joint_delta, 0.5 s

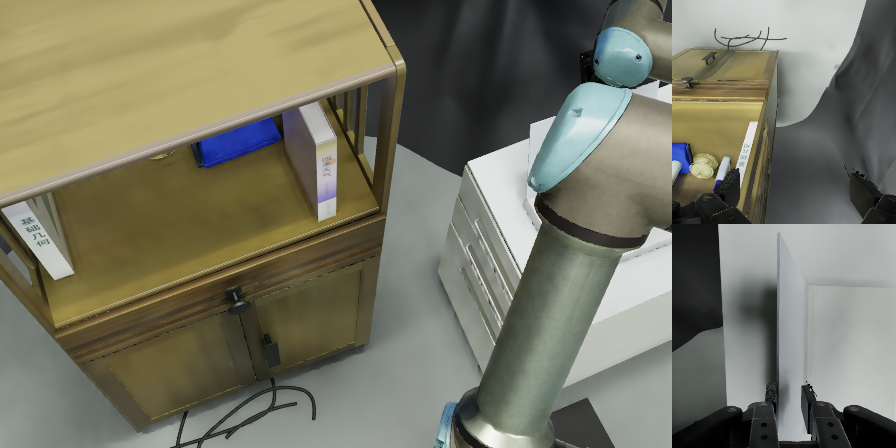R joints 47 -54 87 -119 -93 -132, 559 -671 39, -9 0 -100, -100 0 9, 23. L joints 72 -126 111 -103 -83 -15, 375 356 435, 48 -2 -88, 1 100 -2, 88. Camera -12 37 1215, 41 -17 -89, -38 -93 0

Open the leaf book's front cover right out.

R530566403574470534510
